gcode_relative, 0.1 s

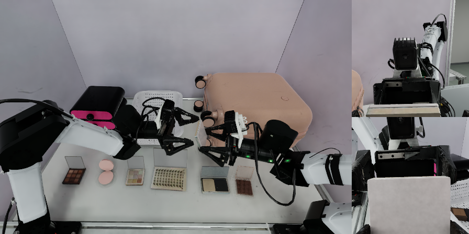R 190 -85 272, 24 97 1, 97 -24 -3, 69. L 194 -44 311, -23 -94 24, -97 24 -1, 91. Camera -166 0 682, 75 1 -67, 1 -100 0

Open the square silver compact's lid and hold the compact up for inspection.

T1 G91 G1 X-0.3 Y2.4 Z-1.4 A0.2 B0.0 C0.1 S57.9
T2 G91 G1 X0.0 Y0.0 Z0.0 A0.0 B0.0 C0.0 S91.4
